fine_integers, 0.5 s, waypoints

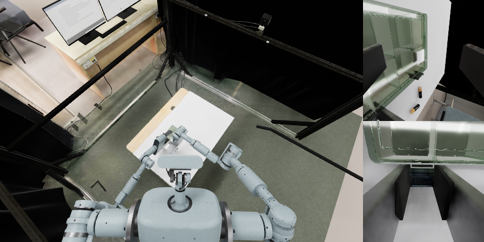R 471 58 34, 4 6 -100, 81 -58 0, 25. L 560 107 100, 72 -49 -49, 39 -30 87, 87. Camera 61 -11 1350, 45 1 -89, 2 -100 -1
47066,5777,3428,-27658,-14171,-1020,2549,55957,10733,10033,19099,9695,6020,8718

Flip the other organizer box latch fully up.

46575,5116,3081,-27287,-14164,-1820,4678,55959,10739,10032,19100,9695,6023,8761
